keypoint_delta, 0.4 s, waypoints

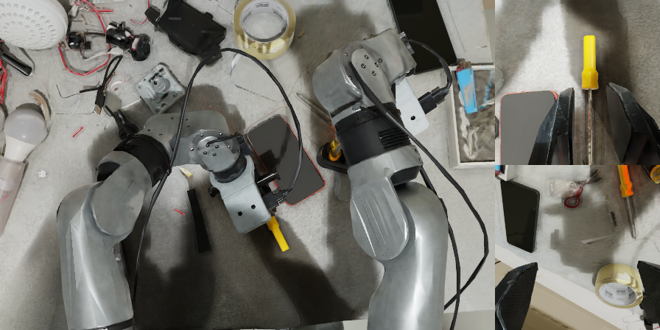R 160 657 239, 16 95 27, -84 28 -47, 74. L 25 780 70, 43 76 -49, -87 22 -44, 21. Camera 832, 0 98 18, 100 0 0

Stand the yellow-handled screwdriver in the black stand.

R507502503504494507497500503 L503506504503499501495501498
